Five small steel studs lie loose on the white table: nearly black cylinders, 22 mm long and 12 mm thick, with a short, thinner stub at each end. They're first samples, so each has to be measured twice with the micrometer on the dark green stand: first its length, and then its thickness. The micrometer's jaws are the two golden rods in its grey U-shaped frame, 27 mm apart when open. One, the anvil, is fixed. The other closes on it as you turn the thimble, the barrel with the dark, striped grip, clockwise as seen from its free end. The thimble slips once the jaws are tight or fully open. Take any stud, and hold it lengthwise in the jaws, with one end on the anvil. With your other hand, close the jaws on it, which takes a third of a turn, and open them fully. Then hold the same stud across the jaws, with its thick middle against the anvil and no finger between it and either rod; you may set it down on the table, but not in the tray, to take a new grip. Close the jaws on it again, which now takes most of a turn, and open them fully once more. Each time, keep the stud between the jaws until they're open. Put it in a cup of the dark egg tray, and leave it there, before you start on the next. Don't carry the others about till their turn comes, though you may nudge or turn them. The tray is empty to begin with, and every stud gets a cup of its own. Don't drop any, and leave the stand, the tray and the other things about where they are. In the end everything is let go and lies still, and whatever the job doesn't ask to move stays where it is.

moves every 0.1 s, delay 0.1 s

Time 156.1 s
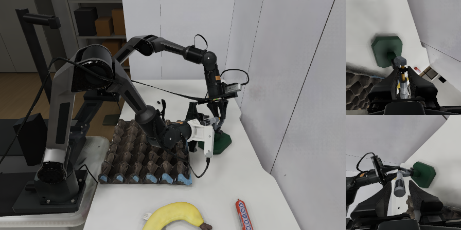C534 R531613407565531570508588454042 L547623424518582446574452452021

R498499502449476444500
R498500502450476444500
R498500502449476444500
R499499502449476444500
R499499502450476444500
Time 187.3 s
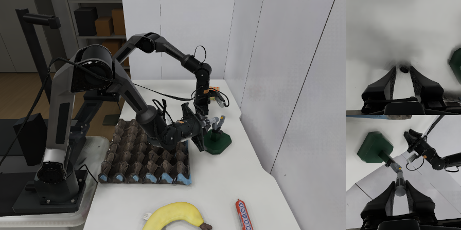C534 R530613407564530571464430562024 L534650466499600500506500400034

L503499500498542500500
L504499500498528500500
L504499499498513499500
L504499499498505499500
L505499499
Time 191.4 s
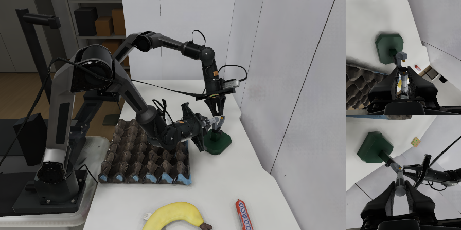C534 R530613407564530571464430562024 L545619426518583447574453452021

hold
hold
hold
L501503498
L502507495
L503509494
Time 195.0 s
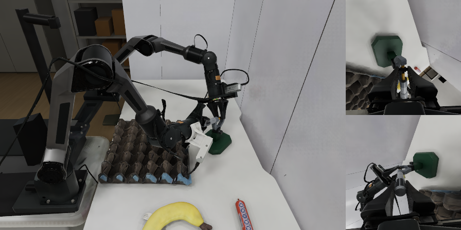C534 R530613407563530571470594486024 L547623424518582446574453452021

R500500499500501500519
R500499499484494482511
R499498501468485464500
R498498502455479450500
R497499502451476445500
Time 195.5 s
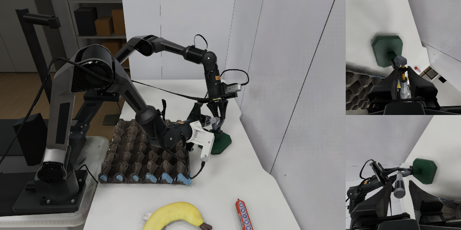C534 R531614406565531569491594466042 L547623424518582446574453452021

R497499502449476444500
R497499503449476443500
R497499503449475443500
R497499502450475444500
R497498502450475444500
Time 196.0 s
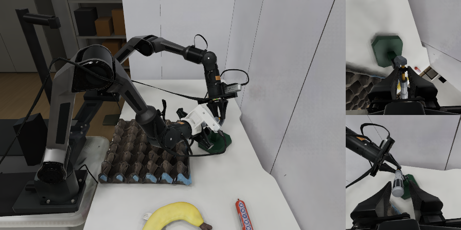C534 R531614406565532569562529427042 L547623424518582446574453452021

R496498504450475443500
R497497504449475443500
R497497503450475443500
R497497503466482461500
R497497504483489479500
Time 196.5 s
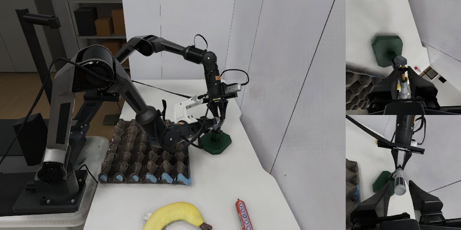C534 R531614407565532569568434466042 L547623424518582446574453452021

R497497503495495493500
R497496503499497497500
R498496503500497498500
R498497503500497498500
R498497503
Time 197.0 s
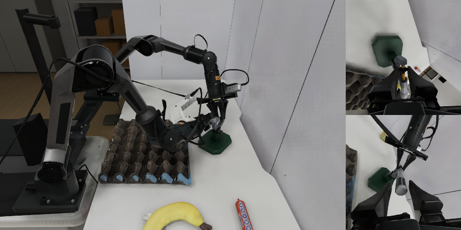C534 R531614407565532569562425478042 L547623424518582446574453452021

R499496502
R500496501
R501497500
R501498500
hold
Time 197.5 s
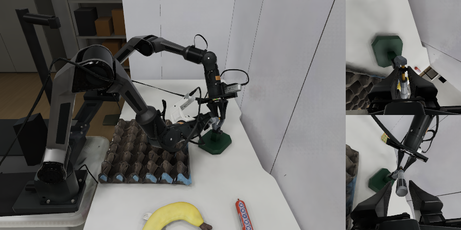C534 R530613407564531570561424478042 L547623424518582446574453452021

hold
hold
R500499500500500500476
R500499500500500500476
R500499500517508518487
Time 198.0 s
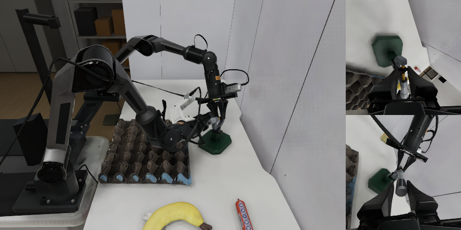C534 R530613407564531570561424478027 L547623424518582446574453452021

R499501501532515536494
R499501501545520550494
R499501500550522555494
R500501499551523557504
R499501500551523557500
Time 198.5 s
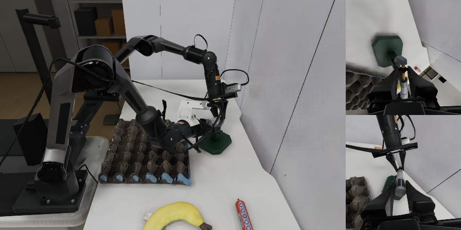C534 R531613407564531571577481439024 L547623424518582446574453452021

R499501501551523557500
R499501500551523557500
R499501500551524557500
R500501500551524557500
R500501499551524557500
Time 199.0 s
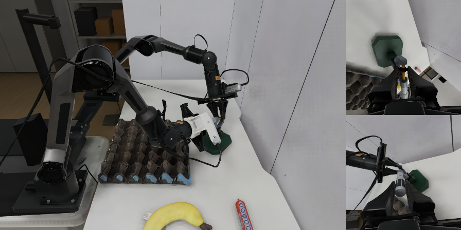C534 R531613407564531571530575441024 L547623424518582446574453452021

R500501499551524557500
R500501499534516539500
R500501499518509521500
R500501499506504507500
R499501500501502503500
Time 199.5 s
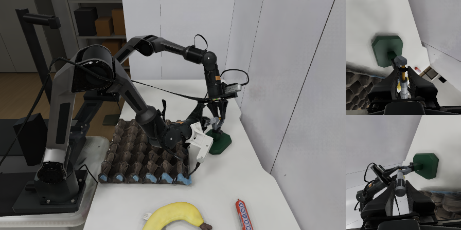C534 R531613407564530571471595486024 L547623424518582446574453452021

hold
hold
R500501499484494483500
R500501499467486464500
R500501499454480449500
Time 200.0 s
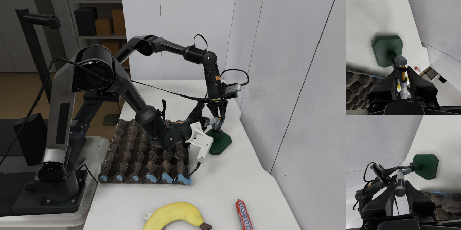C534 R531613407564530571479595478024 L547623424518582446574453452021

R500501499449478444500
R500501499448478443500
R500501499448477442500
R500501499448477442500
R500501499448477442500
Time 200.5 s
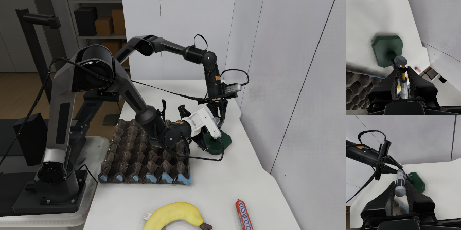C534 R531613407564531570554547430024 L547623424518582446574453452021

R499501500448477442500
R499501500448477442500
R499501500448477443500
R499501500449477443500
R499501500449477443500
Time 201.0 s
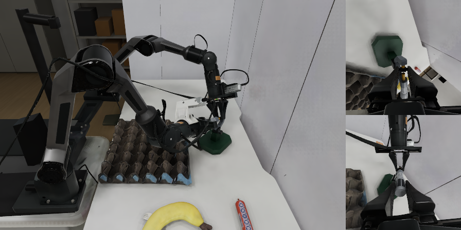C534 R531613407564531570572445458024 L547623424518582446574453452021

R499501500448476443500
R499501501448476443500
R499501501448476443500
R499501500448476443500
R499501501448476443500
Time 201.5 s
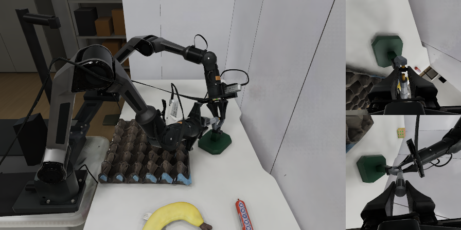C534 R530613407565530570508406533024 L547623424518582446574453452021

R499501501464484461500
R499501500481491479500
R499501500493497493500
R500501500498499498500
hold
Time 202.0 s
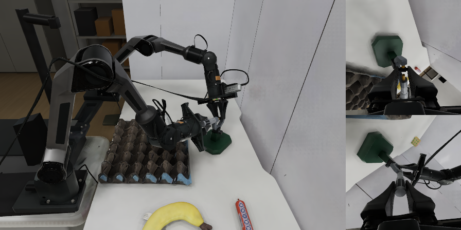C534 R530613407565530570465430562024 L547623424518582446574453452021

hold
R500501500499499500519
R500501500499499500519
R499501500516507519511
R500501500533514537500
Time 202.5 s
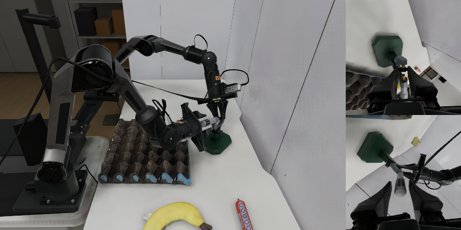C534 R530613408564530570466429562042 L547623424518582446574453452021

R500500500545520551500
R500500500550522556500
R500501500551523557500
R500501500551523557500
R500501500552523557500
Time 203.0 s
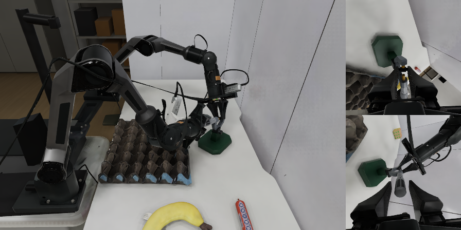C534 R530613408564531570536407508042 L547623424518582446574453452021

R500501499552523558500
R500501499552523558500
R500501500552523558500
R500501500536516539500
R500501500519509521500
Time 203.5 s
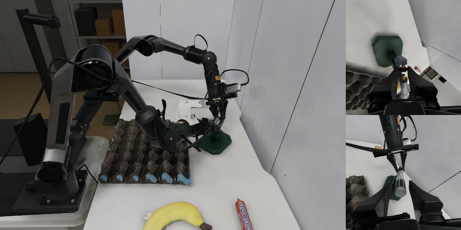C534 R531613407564531571577475441042 L547623424518582446574453452021

R500502499506503507500
R500502499502501503500
R499502499
R499502500
R499502500
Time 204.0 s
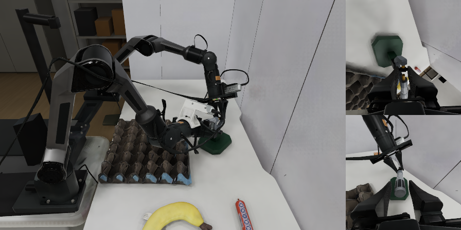C534 R531613407564531570576490435042 L547623424518582446574453452021

R499502500
hold
hold
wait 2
R499501500500500500476
R499501500500500500476
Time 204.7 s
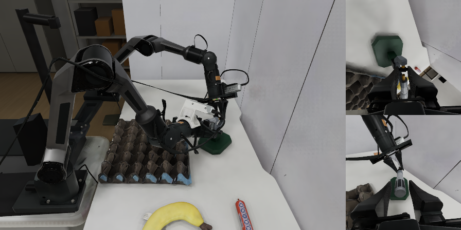C534 R531613407564531570576491435036 L547623424518582446574453452021

R500501500484493482487
R500500500467485464494
R500500500454480449494
R500500500450477444494
R500500500448477443504
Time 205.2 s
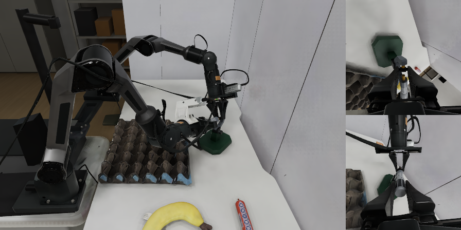C534 R530613407564531570572445458024 L547623424518582446574453452021

R500500500448477443500
R500500500448477443500
R500500500448477443500
R500500500448477443500
R500500500448477443500
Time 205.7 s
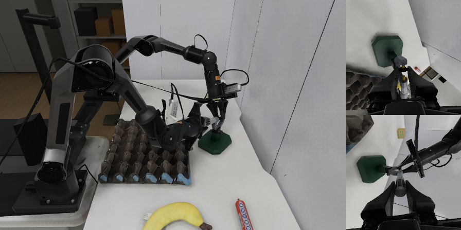C534 R530613408564530570508406533024 L547623424518582446574453452021

R501500500464484461500 L498498499
R501500500481491479500 L497496498
R500499500493497493500 L492488504
R501499500497499497500 L488479510
L464477510
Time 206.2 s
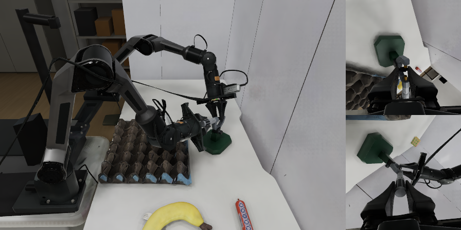C534 R530613408564530570466429562024 L546623425517583447575454452021

L439479507
L426486501501505495490
L422489493503510492490
L427493490509523487490
L434495491515534483490
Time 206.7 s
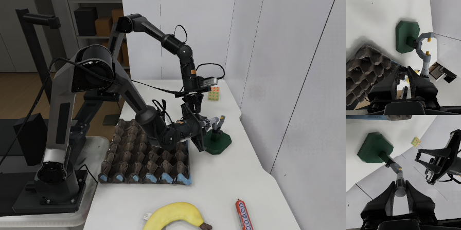C534 R530613408564530570465430562024 L520619429517585450570454446021

L440498494519543481490
L443501495521547481490
L445503495522551482490
L444505495522553484490
L445507495522555487490
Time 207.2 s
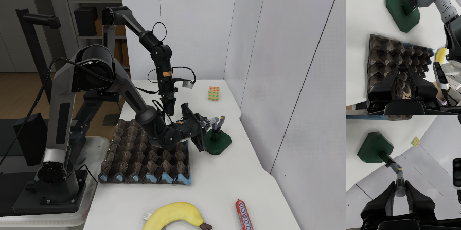C534 R530613408564530570464430562024 L496620427512593465513463408021

L446508495522556490490
L448510493521558493490
L449513492521558495490
L454517489519557497490
L459520486518554499490
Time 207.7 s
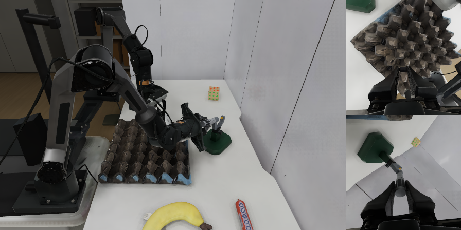C534 R530613408564530570464431563024 L476624424504599486437491422021

L467521484513541501490
L473522483510529501490
L482518485505515501490
L489515488503507501490
L495507492501503500490
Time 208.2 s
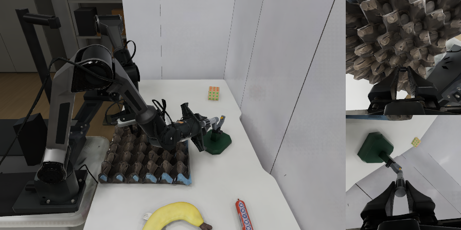C534 R530613408564531570464431563024 L465633419500600500409500459021

L497502495
L497499496
L498499496
L498499496
L498498496
L498499497
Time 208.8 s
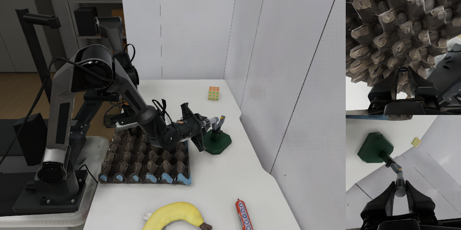C534 R530613408564531570464431563024 L464635418500600501408500460021

L498499498
hold
hold
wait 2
L501508501
L502516501
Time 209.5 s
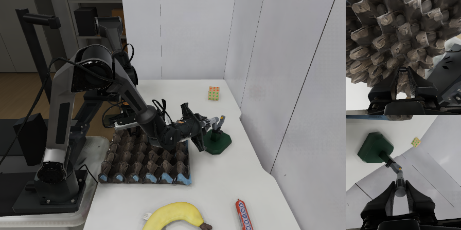C534 R530613408564531570464431563024 L464634417500600500408500461021

L502523501
L501527502
L501523503
L501517504
L502509504
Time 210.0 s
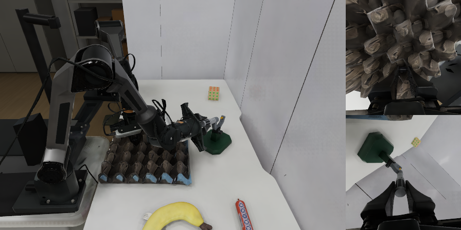C534 R530613408564531570464431563024 L463642416500600500408500462021

L502505504
L502503504
L501503504
L501503504
L501502504
L501502503
L501501502
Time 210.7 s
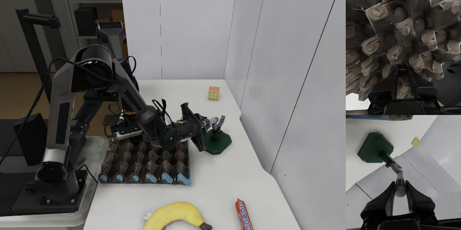C534 R530613408564531570464431563024 L464644417500600500408500461021

hold
hold
hold
R500500500500500500525 L500500500500500501514
R500500500500500501525 L500500500500500501506
R499500500501500500515 L499498500
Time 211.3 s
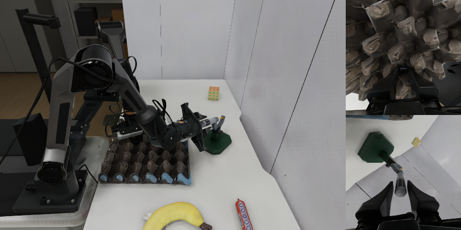C534 R531613407564531570464431563040 L464644417500600501408500461027

R498500501 L499496500
R492497495 L499481500
R486494488 L499466500
R478491479 L510455522
R474488474 L520450543
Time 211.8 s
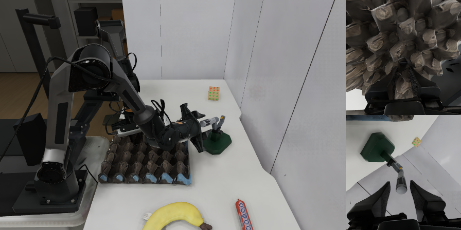C534 R529613405565531570465431564048 L465639418500600501408500461027

R477489479 L528460563499501500500
R482492485 L531471572
R488495493 L526482564
R493497496 L521487554
R495498499 L512491537499501500500
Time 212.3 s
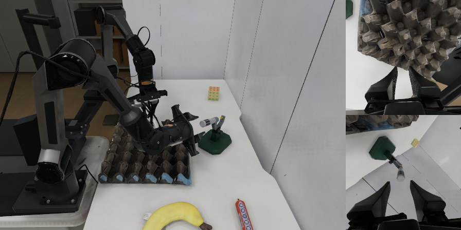C534 R523609398565531570464432564048 L478626442501600500409501460027

R496499499 L507493525
R496499500 L502495511
R496499500 L500496504
R497499500 L498496500
R498499500 L497496500
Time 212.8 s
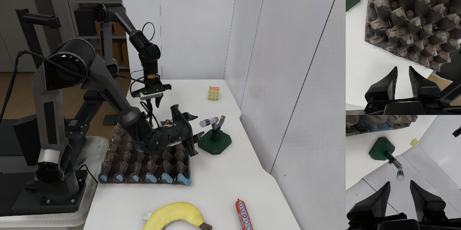C534 R522609398564530570464431563048 L481625451501600500408501460027

L497496500
L498496500
L498497499
L499498500
hold
